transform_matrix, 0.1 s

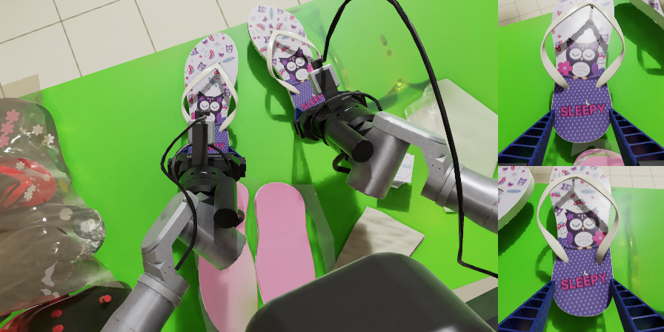R 452 -250 44, 68 2 -74, 3 -100 0, 70. L 452 -28 43, 62 -27 -74, -41 -91 -1, 72. Camera 149 29 1171, 21 -10 -97, -42 -91 0
right matrix: 0.736 0.027 0.676 0.452 0.019 -1.000 0.019 -0.250 0.676 -0.001 -0.737 0.044; gripper: 0.070
left matrix: 0.670 -0.406 0.621 0.452 -0.303 -0.914 -0.270 -0.028 0.677 -0.007 -0.735 0.043; gripper: 0.072

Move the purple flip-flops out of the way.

right matrix: 0.737 -0.015 0.676 0.445 -0.012 -1.000 -0.009 -0.287 0.676 -0.002 -0.737 0.043; gripper: 0.060
left matrix: 0.648 -0.468 0.601 0.444 -0.342 -0.884 -0.319 -0.058 0.680 0.001 -0.733 0.044; gripper: 0.061
